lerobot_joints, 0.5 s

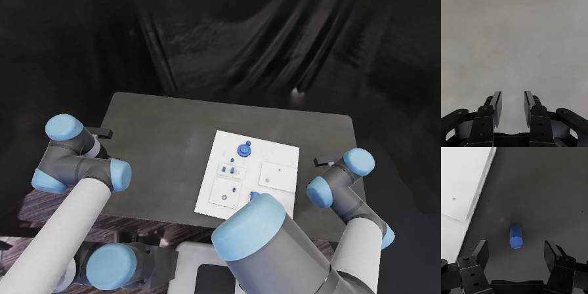R joints -228 -98 139 -131 -90 -63, 322 -410 79, 0 -1 -100, 26 -96 0, 58. L joints -180 -109 136 -117 -90 0, 310 381 140, 0 -1 -100, 0 -100 1, 25. Camera 40 -42 951, 44 3 -90, 10 -100 2
{"right_j1.pos": -228.3, "right_j2.pos": -98.1, "right_j3.pos": 139.4, "right_j4.pos": -131.2, "right_j5.pos": -90.3, "right_j6.pos": -63.4, "right_grip.pos": 69, "left_j1.pos": -180.5, "left_j2.pos": -109.4, "left_j3.pos": 136.1, "left_j4.pos": -116.6, "left_j5.pos": -90.2, "left_j6.pos": -0.4, "left_grip.pos": 30}

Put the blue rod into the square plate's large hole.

{"right_j1.pos": -228.2, "right_j2.pos": -95.5, "right_j3.pos": 140.9, "right_j4.pos": -135.5, "right_j5.pos": -90.3, "right_j6.pos": -63.3, "right_grip.pos": 37, "left_j1.pos": -180.5, "left_j2.pos": -109.4, "left_j3.pos": 136.1, "left_j4.pos": -116.6, "left_j5.pos": -90.2, "left_j6.pos": -0.4, "left_grip.pos": 29}
